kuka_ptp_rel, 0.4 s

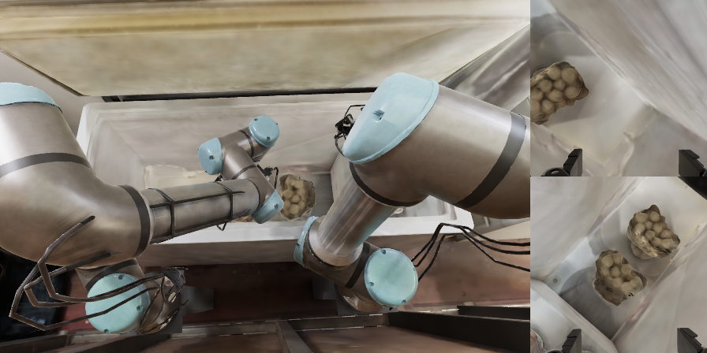R joints 60 -79 134 -137 -76 18, 418 -323 618, 2 27 -96, 78 60 18, 88. L joints 33 -74 125 -119 -81 -100, 334 73 611, -5 41 -91, -62 70 35, 87. Camera -16 -27 1529, 36 -2 -93, -9 -100 -1

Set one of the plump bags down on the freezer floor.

R: PTP_REL {A1 1.87, A2 2.90, A3 0.44, A4 -2.82, A5 0.12, A6 3.94}
L: PTP_REL {A1 2.04, A2 3.11, A3 -0.28, A4 -3.31, A5 -1.14, A6 0.56}
